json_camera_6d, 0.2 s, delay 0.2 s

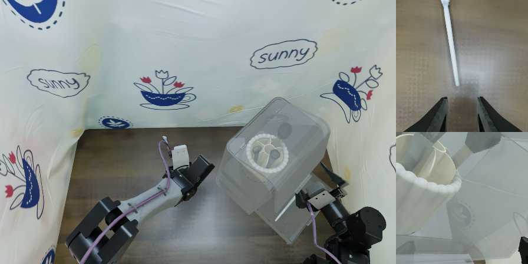R 325 127 735, -34 -76 55, 68 -61 -41, 89. L -66 130 905, -19 -17 97, 97 -18 16, 25. Camera 938, 2 -45 -89
{"right": {"position": [0.325, 0.127, 0.735], "rotation": [-0.647, -0.237, -0.725, 0.681, -0.608, -0.409], "gripper": 0.089}, "left": {"position": [-0.066, 0.130, 0.905], "rotation": [-0.147, -0.970, -0.194, 0.971, -0.179, 0.156], "gripper": 0.025}}

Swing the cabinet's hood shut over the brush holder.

{"right": {"position": [0.323, 0.123, 0.744], "rotation": [-0.607, -0.286, -0.742, 0.738, -0.549, -0.392], "gripper": 0.090}, "left": {"position": [-0.090, 0.096, 0.936], "rotation": [-0.223, -0.932, -0.284, 0.944, -0.279, 0.174], "gripper": 0.026}}
